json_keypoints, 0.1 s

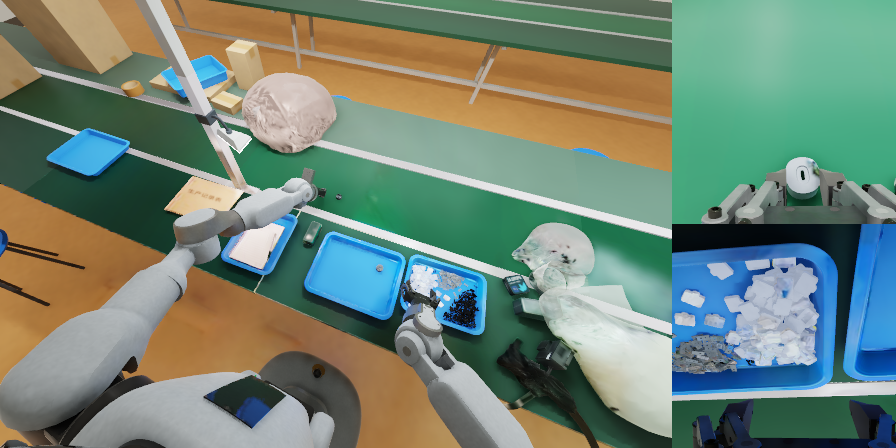R 495 -236 132, 71 0 -71, 1 100 0, 69. L 802 275 10, 67 4 -74, 7 -100 1, 24. Camera 171 -101 922, 46 23 -86, 42 -91 -2
{"right": {"points": [410.7, -235.6, 216.7, 495.0, -280.7, 131.6, 496.0, -191.6, 132.0]}, "left": {"points": [721.9, 269.8, 99.6, 803.6, 253.0, 10.6, 800.5, 296.7, 10.3]}}

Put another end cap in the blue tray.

{"right": {"points": [410.4, -235.5, 216.6, 494.7, -280.9, 131.4, 495.6, -190.9, 131.8]}, "left": {"points": [717.9, 266.1, 104.9, 798.6, 261.1, 15.6, 797.2, 281.0, 15.5]}}
